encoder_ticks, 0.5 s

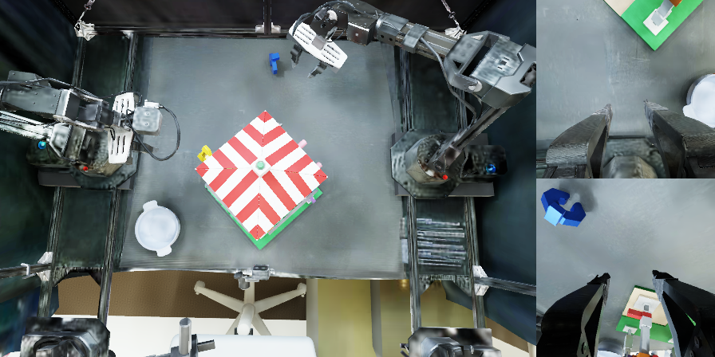R joints -38 9 8 11 63 81, 228 -101 142, -4 22 -97, -53 -83 -17, 39. L joints -6 -43 43 3 67 -8, -5 256 214, -1 -40 -92, -100 0 1, 31. Camera -218 -22 935, 18 1 -98, 3 -100 0
1613,2155,2138,2171,2761,2972,39,1976,1553,2536,2087,2806,1958,31

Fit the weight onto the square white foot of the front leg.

1567,2318,1915,2194,2833,3301,40,1962,1579,2514,2088,2840,1946,32
